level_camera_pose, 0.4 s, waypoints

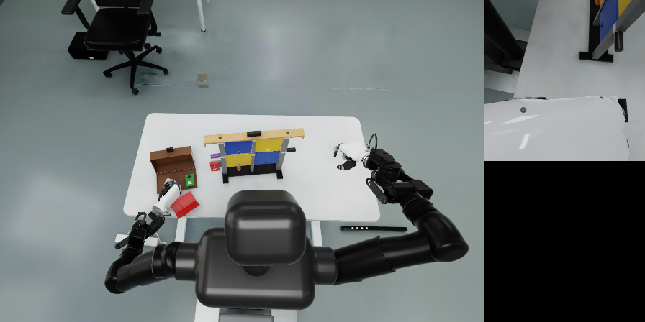R 367 912 483, -50 87 -1, -15 -7 99, 37, tips -54 109 197, -55 181 186, -64 128 153, -84 130 144, -104 131 134. L -353 1153 491, -31 60 74, 93 4 37, 31, tips 39 125 192, 44 183 195, 56 130 159, 76 134 150, 96 137 141. Camera 1190, -1 88 47, 100 1 0
R592728371450587499485493599037t500500500i500500500m500500500r500500500l500500500 L412788373469560574593504537031t500500500i500500500m500500500r500500500l500500500

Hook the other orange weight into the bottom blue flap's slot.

R592728371450587499485493599042 L411792376469560574593503537037
